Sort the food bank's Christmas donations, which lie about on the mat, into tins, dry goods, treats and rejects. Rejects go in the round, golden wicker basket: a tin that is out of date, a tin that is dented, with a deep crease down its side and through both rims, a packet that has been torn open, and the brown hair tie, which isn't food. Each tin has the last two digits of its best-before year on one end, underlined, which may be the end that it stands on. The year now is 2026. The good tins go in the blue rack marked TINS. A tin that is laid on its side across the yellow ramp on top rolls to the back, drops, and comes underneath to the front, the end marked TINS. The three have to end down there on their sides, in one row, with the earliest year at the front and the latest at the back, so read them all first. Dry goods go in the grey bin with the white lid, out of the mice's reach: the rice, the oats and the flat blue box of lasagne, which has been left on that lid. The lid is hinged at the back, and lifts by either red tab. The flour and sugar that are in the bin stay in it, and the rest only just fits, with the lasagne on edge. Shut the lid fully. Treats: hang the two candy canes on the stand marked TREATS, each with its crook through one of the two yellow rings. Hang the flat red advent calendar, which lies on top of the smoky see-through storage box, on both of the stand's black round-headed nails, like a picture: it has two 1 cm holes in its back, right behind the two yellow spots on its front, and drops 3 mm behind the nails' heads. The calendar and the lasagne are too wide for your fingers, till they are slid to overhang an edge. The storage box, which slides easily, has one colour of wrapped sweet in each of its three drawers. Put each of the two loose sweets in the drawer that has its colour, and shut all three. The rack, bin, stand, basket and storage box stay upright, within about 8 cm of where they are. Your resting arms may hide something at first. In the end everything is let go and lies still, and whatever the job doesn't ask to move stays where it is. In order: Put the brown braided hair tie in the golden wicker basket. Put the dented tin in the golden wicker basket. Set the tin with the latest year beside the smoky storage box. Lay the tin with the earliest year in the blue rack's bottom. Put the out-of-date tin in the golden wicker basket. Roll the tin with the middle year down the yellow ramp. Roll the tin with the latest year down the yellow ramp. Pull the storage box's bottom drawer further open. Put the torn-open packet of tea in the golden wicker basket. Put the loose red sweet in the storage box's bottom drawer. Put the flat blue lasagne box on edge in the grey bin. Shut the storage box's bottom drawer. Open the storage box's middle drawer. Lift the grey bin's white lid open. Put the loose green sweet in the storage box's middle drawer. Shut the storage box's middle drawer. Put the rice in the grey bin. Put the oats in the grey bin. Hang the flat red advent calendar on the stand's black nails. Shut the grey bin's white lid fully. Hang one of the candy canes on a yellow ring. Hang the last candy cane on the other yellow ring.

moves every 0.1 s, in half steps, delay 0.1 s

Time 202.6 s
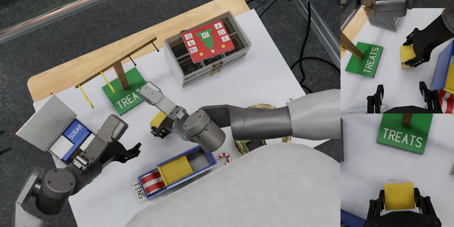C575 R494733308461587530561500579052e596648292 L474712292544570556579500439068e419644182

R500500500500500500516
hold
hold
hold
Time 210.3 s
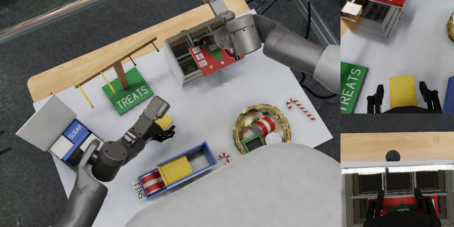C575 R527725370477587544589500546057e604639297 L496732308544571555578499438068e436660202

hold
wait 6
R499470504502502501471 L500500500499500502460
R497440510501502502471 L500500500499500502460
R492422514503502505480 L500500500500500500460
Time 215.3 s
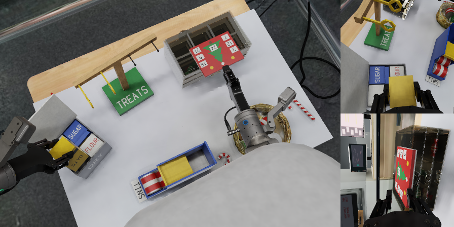C575 R541719341473524593520596481028e609656239 L437703283555569547577479440045e409627177

R501518498502510513500
R501516498501508511500
R502516501501508509500
R500514500501508509500
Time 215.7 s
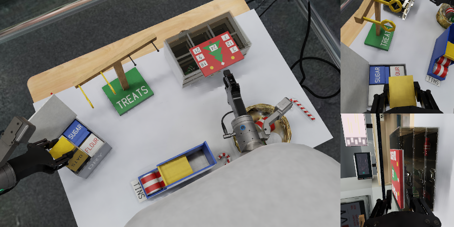C575 R541723340478521595510598481028e603659236 L437702283555569547578479440045e409627177

R500514500501506509500
R498512499502506507500
R500506500
hold
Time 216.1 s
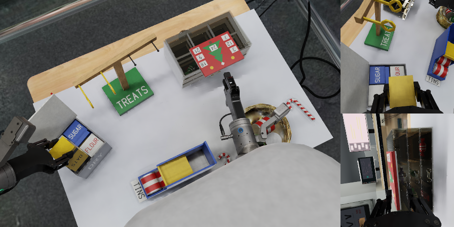C575 R542726340481519596504598481028e599661235 L437702283555569547578479440045e409627177

hold
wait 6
R500500506 L501504498501500502490
R498502512 L503508497505500506490
R500502515500498500500 L506508495506500506490
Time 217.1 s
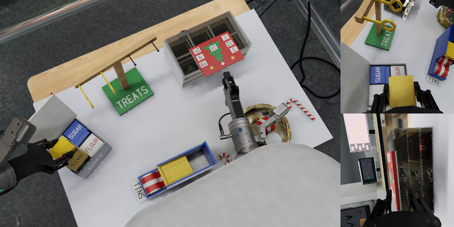C575 R541726340481519596504598482028e598661236 L437703283554569548578481440045e409626177

R500502515 L506508494506500506490
R502502515 L506508494508500509490
R502500513 L506508494506502508490
R502500513500498500500 L508508494506502506490
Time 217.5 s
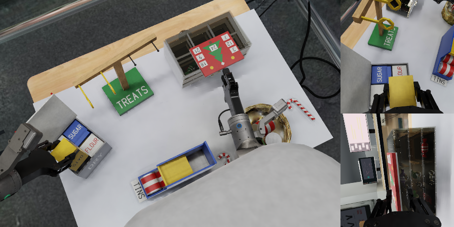C575 R541726343480519596504598482028e597661237 L437704282550569552579488440045e410625174

R502502515 L506508495508500507490
R502502515 L507508492506500506490
R500502515 L506508494
R500502515 L505508497501502502490
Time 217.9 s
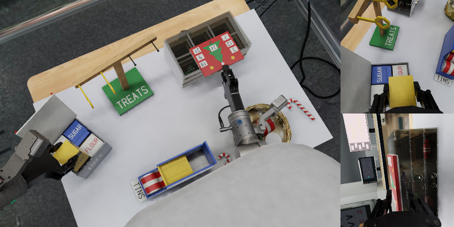C575 R541726346479518596503598482028e597662239 L438706281547569555579495439045e410624173

R500502515 L502506499
R500502515 L504508499501500502490
R500502515 L503510497503500503490
R500502513 L507508496
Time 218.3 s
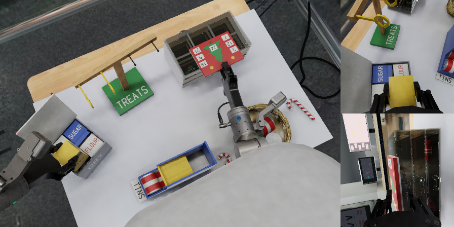C575 R540726348479519596503598482028e596662241 L438707281545569556579497439045e410624172

R500502515 L506510495501500502490
R498502514 L504510495
R498500514 L506510494501502502490
R500502508 L504512495
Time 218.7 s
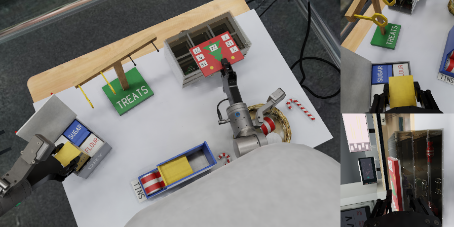C575 R540727351479518596504598482028e595663243 L439708281544569557579500439045e410624172

L504516495
L504520495
R500500500 L500500500500500500490
L500500500
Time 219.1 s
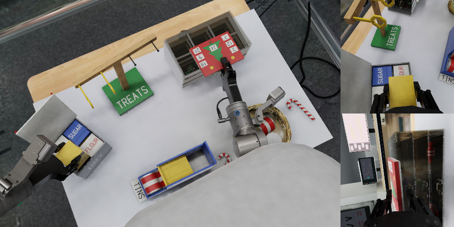C575 R540727351479519596504598482028e595663243 L439708281544568558579501438045e410624172

hold
hold
hold
L501502496501500498490
L503500490
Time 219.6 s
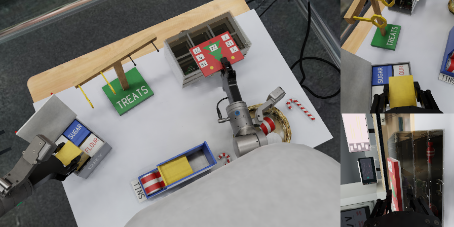C575 R540727351479519596504598482028e595663243 L439708281544568558579501438045e410624172

L501502490
L500502494
L501504498
L500510500
